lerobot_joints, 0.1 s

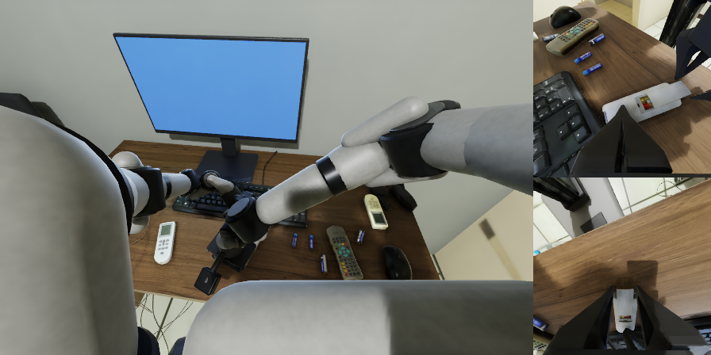R joints -66 -6 -105 -90 -6 32 -52, 300 147 29, -2 1 -100, 47 89 0, 35. L joints -46 21 -72 -34 23 -60 -85, 403 101 32, -56 -56 -61, -68 73 -5, 0. Torso joints 608. Base. Camera 63 61 597, 70 1 -72, 0 -100 -1
{"right_j1.pos": -66.5, "right_j2.pos": -6.1, "right_j3.pos": -105.2, "right_j4.pos": -90.5, "right_j5.pos": -5.8, "right_j6.pos": 32.3, "right_j7.pos": -52.0, "right_grip.pos": 39, "left_j1.pos": -45.9, "left_j2.pos": 21.2, "left_j3.pos": -72.2, "left_j4.pos": -33.6, "left_j5.pos": 22.9, "left_j6.pos": -60.1, "left_j7.pos": -84.9, "left_grip.pos": 0, "t1.pos": 608.1, "forward.pos": 0.0, "left.pos": 0.0, "turn_left.pos": 0.0}

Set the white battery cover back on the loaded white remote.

{"right_j1.pos": -66.1, "right_j2.pos": -6.9, "right_j3.pos": -105.7, "right_j4.pos": -90.9, "right_j5.pos": -5.9, "right_j6.pos": 33.9, "right_j7.pos": -51.8, "right_grip.pos": 39, "left_j1.pos": -45.4, "left_j2.pos": 21.6, "left_j3.pos": -73.0, "left_j4.pos": -33.5, "left_j5.pos": 22.4, "left_j6.pos": -59.9, "left_j7.pos": -84.6, "left_grip.pos": 0, "t1.pos": 608.1, "forward.pos": 0.0, "left.pos": 0.0, "turn_left.pos": 0.0}
